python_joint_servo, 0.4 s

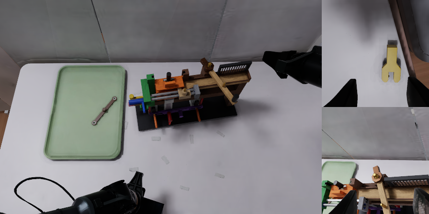R joints -9 78 -84 41 57 -21, 391 -244 404, 71 46 -53, 25 -87 -42, 50. L joints -61 92 -40 1 38 45, 117 86 70, 3 -7 -100, -95 30 -4, 45. Camera 67 12 864, 41 -1 -91, -1 -100 0
right.servo_j([-0.163, 1.367, -1.474, 0.710, 0.991, -0.361])
right.gripper.move(0.050)
left.servo_j([-1.061, 1.604, -0.694, 0.022, 0.669, 0.778])
left.gripper.move(0.045)

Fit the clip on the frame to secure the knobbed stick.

right.gripper.move(0.051)
left.servo_j([-1.053, 1.652, -0.653, 0.035, 0.653, 0.786])
